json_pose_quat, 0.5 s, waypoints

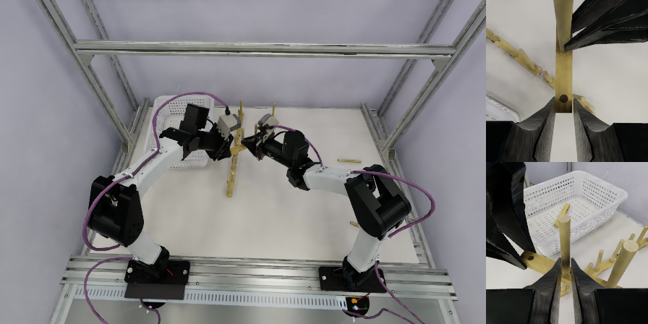R 388 42 217, 55 83 -1, 83 -55 -2, 8. L 361 98 190, 42 -66 -63, -84 -54 1, 17. Camera -181 15 928, 56 3 -83, 4 -100 -1
{"right": {"position": [0.388, 0.042, 0.217], "rotation": [0.338, -0.629, -0.331, -0.617], "gripper": 0.008}, "left": {"position": [0.361, 0.098, 0.190], "rotation": [0.210, 0.795, -0.429, 0.375], "gripper": 0.017}}

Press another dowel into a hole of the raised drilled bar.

{"right": {"position": [0.387, 0.043, 0.215], "rotation": [0.340, -0.631, -0.329, -0.615], "gripper": 0.026}, "left": {"position": [0.362, 0.099, 0.191], "rotation": [0.206, 0.793, -0.427, 0.381], "gripper": 0.000}}
